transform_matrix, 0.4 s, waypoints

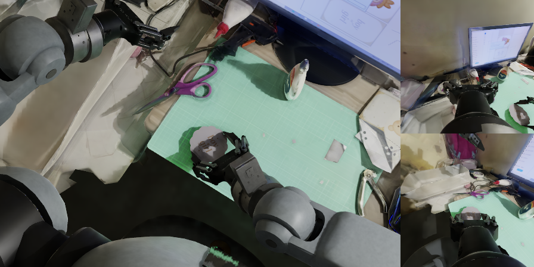R 287 145 32, 31 63 -71, 90 -43 0, 76. L 430 339 192, 79 -21 -57, -28 -96 -2, 102. Camera 84 40 1016, 21 13 -97, 53 -85 0
right matrix: 0.309 0.901 0.305 0.287 0.640 -0.434 0.634 0.145 0.704 0.000 -0.710 0.032; gripper: 0.076
left matrix: 0.541 -0.278 0.794 0.430 -0.177 -0.960 -0.215 0.339 0.822 -0.025 -0.569 0.192; gripper: 0.102

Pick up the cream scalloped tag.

right matrix: 0.337 0.882 0.328 0.253 0.624 -0.470 0.624 0.047 0.705 -0.006 -0.709 0.036; gripper: 0.066
